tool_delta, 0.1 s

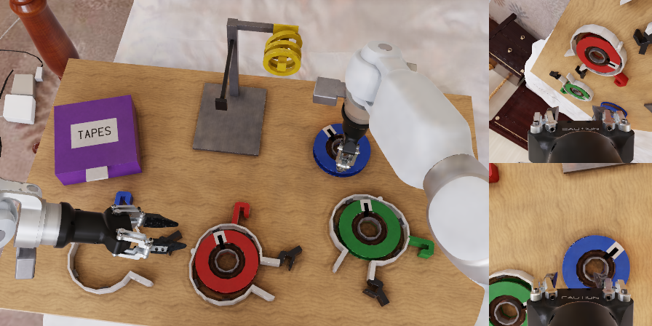R 210 926 469, 0 100 0, 27 0 96, 63. L -114 779 250, 88 47 7, -34 51 79, 59. Camera 1072, 0 90 44, 100 0 0

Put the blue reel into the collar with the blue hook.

R504498515500500499501 L500500500500500500501
